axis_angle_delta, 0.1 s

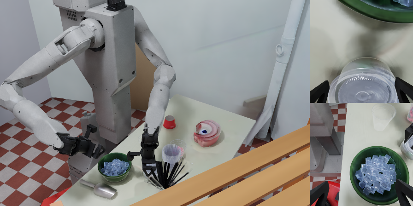R 270 -431 200, 1 76 -64, 100 -1 0, 89. L 472 -294 53, -7 -5 -100, -65 76 0, 89. Camera 1080 -1144 1175, -45 69 -56, 84 55 0

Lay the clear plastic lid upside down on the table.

right position: 0.0 0.0 0.0; rotation: -0.42 -0.74 -0.52 0.1; gripper: 9.0
left position: 0.1 0.1 0.1; rotation: 0.16 -0.47 0.87 0.6; gripper: 9.0
